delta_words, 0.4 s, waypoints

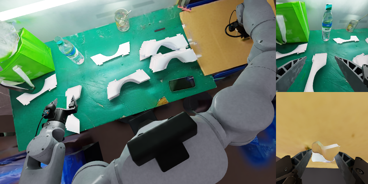R 630 760 506, 49 86 13, -19 -5 98, 53. L -349 656 80, -15 60 79, 98 -2 20, 78. Camera 796, 0 98 17, 100 0 0

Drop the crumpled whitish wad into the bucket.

R right 1 tipaway 0 close 41
